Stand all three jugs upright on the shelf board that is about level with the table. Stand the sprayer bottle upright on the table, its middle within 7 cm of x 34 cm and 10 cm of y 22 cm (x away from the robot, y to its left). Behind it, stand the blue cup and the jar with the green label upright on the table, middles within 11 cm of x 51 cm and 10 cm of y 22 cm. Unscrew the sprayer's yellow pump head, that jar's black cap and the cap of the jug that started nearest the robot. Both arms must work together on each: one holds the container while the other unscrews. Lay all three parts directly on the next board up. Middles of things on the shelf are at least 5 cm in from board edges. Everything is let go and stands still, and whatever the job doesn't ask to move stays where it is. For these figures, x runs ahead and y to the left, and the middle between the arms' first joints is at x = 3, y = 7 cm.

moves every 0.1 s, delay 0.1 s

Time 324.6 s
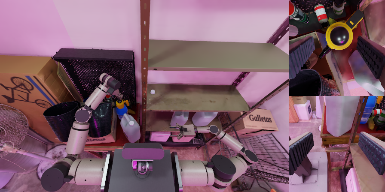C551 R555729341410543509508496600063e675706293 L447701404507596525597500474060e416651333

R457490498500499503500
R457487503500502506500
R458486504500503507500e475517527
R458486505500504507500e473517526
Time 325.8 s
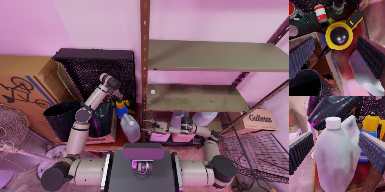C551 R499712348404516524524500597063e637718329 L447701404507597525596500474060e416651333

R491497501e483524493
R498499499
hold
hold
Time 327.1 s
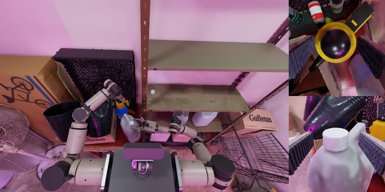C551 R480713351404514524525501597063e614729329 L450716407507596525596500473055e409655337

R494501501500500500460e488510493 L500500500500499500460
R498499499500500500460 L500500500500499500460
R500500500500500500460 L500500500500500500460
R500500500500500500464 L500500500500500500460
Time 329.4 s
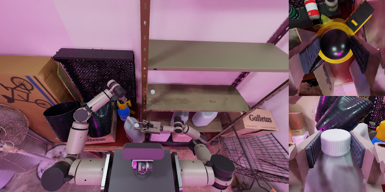C551 R491709343402514512513500599037e622732325 L459711400506597525598500479043e414651334

R551501474500489500490 L524500471500494500490
R551503484500496500490 L517500468500494501490
R550505494 L511500466500494501490
R550508507500509500490 L505499464500493500490
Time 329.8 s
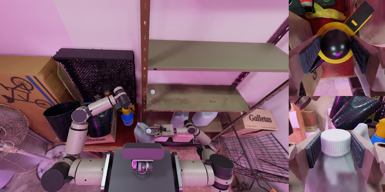C551 R513710333401514501501500600037e640737312 L468712386503597526599500490043e414645331

R549510520500516500490 L499499461500493500490
R545512528500519500490 L497500460500492500490
R540512535500521500490 L497500461500492500490
R531510540499520500490 L497500461500493500490
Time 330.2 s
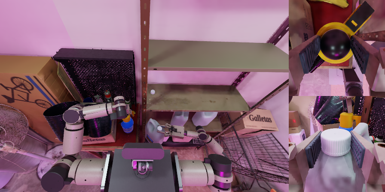C551 R534714343404513526526500597037e655738295 L468712369500597525600500502043e409638326

R525509544499519499490 L497500460501493500490
R518506547500517500490 L497501464501493500490
R513504550500516500490 L497503468500494500490
R512504550500515500490 L498507478
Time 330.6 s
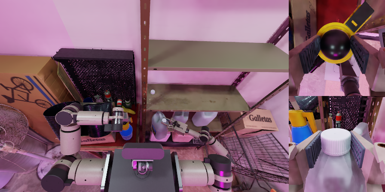C551 R544717364416514552553501585037e659736292 L467713352497597526599500513043e407631321

R512503550501515500490 L499509487
R512504549500516500490 L500507492
R512503548500515501490 L500505496
R508507533500510501490 L500502498
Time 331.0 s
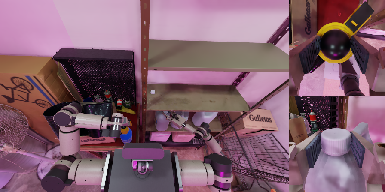C551 R550720387431514571572500569037e651740298 L466716346497597526599500515043e407630319

R504511520500505500490
R503510511
R502507504
R501504501
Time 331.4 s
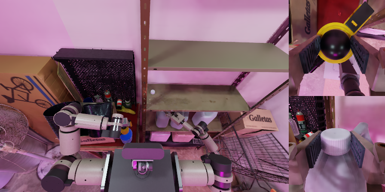C551 R553723395437514576577500564037e646743299 L466716346497597526599500515043e407630319

hold
hold
hold
R500500500500500500530 L500500500500499500520
R500500500500500500530 L500500500500499500520
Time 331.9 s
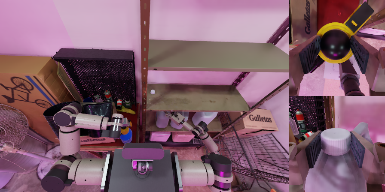C551 R553724395437514576577500564038e647743299 L466716346496597526599500515043e407630319

R500500500500500500526 L500500500500500500518
R500500500500500500509
hold
hold
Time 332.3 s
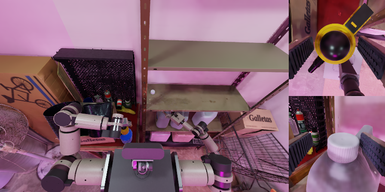C551 R553724395437514576577500564066e647743298 L466716346496597526599500515062e407630319

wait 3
R506498493 L500500499499508502500
R512496485 L501499499497516504500
R515496478497499503510 L503498499496525506500
R517497473494498506510 L503497498495532508500
R508502473486495513507 L502498498494532508500
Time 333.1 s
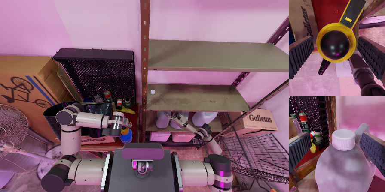C551 R558722387435514575576505565071e652742292 L467715345496597522598508483062e408633322

R498507473479492521500 L502499498495532508500
R494509475477491523500 L501500499495532508500
R493511475475490524500 L501501499494532508500
R492510475474491524500 L501501499494532508500
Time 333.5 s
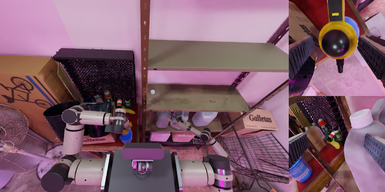C551 R557724376423513563562542566075e659739284 L467714345493598518580516442062e410638326

R490509476473491524500 L500500499494533507500
R487506478472491523500 L500500499494533507500
R485505480472492522500 L501501500495532508500
R482504480471493520500 L501501500495532508500
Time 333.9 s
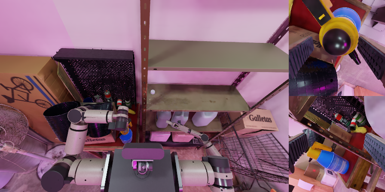C551 R552727365412505546528584545075e653746276 L467714345489599513537516408062e413643329

R480503481469493519500 L500500499495532508500
R478501483469493517500 L500501499495531508500
R476500484468493516500 L500502500495530507500
R475500484467492516500 L500504500495528507500
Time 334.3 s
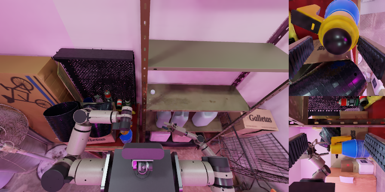C551 R542728356406496535494600495075e648749275 L467715345482598513480509402062e419647330

R474499485467492515500 L501505499495527507500
R472499486469493514500e495501509 L501504499497519504500
R471500486470494513500e492503507 L500503500498511502500e501497498
R469502487471494511500 L500501500499505501460e501495497
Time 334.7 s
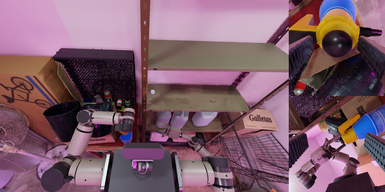C551 R530728350405489528475580446075e645751278 L467716344479597514447501415062e422649330

R468501488473495511500 L500500501501500501460
R465501489476497509500 L500500500500500500460
R463502490478498508500 L500500500500500500460
R461503490480499507500 L500500500500500500460
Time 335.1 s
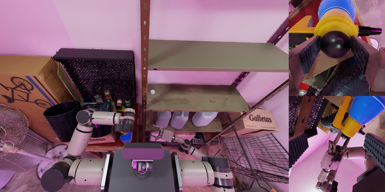C551 R515729345405485528468547418075e637754280 L467717345478597514445500416043e422648330

R459503491482500505500 L500500500500500500460
R458503492483501504500
R456504491485501503500
R456504492485501502500 Le499494497
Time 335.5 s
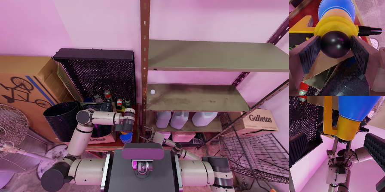C551 R497731342407487533465520409075e624758281 L467717345478597514445500416043e422648330

R456504493485502502500 Le499494496
R468502493490501502500
R480501495493500502500
R490501498496500501500
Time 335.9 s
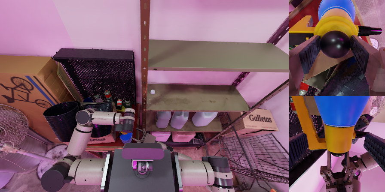C551 R481732340408491538462502407075e611759283 L467717345478597514445500416043e422647329

R498500499
hold
hold
hold
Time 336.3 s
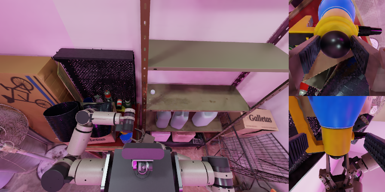C551 R480733339408491538462500407075e609759283 L467717345478597514445500416043e422647329

R495499502
R491498504
R485497505
R481497507
R481497508
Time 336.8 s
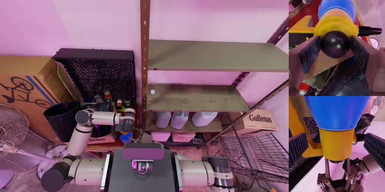C551 R475732341408492538462499407075e604759285 L467717345478597514445500416043e422647329

R481496508
R480496507
R480496507
R486497505
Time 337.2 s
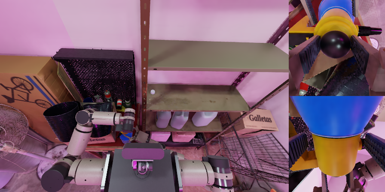C551 R466731345408492538462499407075e596757287 L467717345478597514445500416043e422647329

R491497503
R496501502
R499504500
R500508500
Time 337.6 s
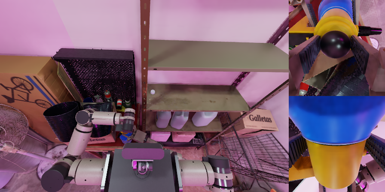C551 R463731346408491538462499407075e591756288 L467717345478597514445500416043e422647329

R500510500
R500507500
R500505501
R500503501500500500487
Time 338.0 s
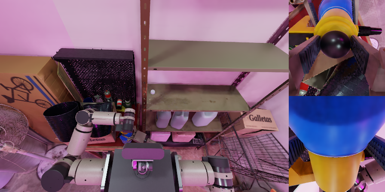C551 R463733346408491538462500407077e590757284 L467717345478597514445500416043e422647329

R500502500500500500486
R500502500500500499487
R500502501
R500502500
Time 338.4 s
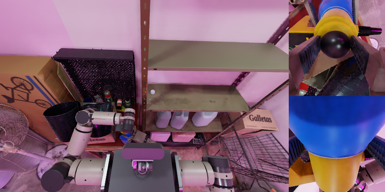C551 R463733346408491537462500407077e590757284 L467717345478597514445500416043e422647329

R500502500
R500502501
R501502501
R501502500
hold
R500502501
R500502501
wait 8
L500500500500489500490
L500500500500478500490
L500500501500466500490
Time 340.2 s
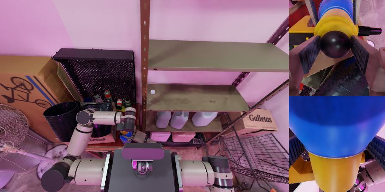C551 R463733346408491537463500407077e591757284 L467717345477597511456500410043e424647328

L501500501500456500490
L501500501500455500490
L500499502501455500490
L500498502501455500490
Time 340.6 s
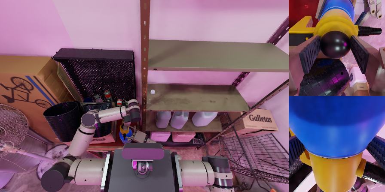C551 R463733346408491537463500407077e591757284 L467717345475597494520500402043e429649327

L500497502500455500490
R500502500 L499497502500455500490
R500502500 L499498501500455500490
R500502500 L499497502500455500490
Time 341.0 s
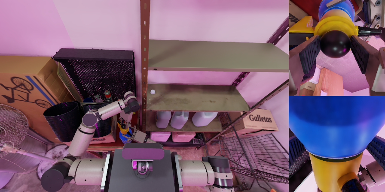C551 R463733346408491537463499407077e591757284 L467716345482597481573500432043e429650328

R500502500 L498497502500456500490
R500502500 L498497501501456500490
R500502500 L498496501501455500490
R500502500 L497496501500455500490
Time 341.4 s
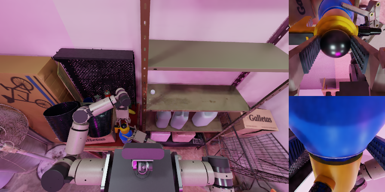C551 R463733346408491537462499407077e590757284 L467714345501597474600500505043e415645330

R500502500 L497496501500456500490
R500502500 L497497501500455500490e460490496
R500502500 L497498501500455500490e462492495
R500502500 L498499500500469500490
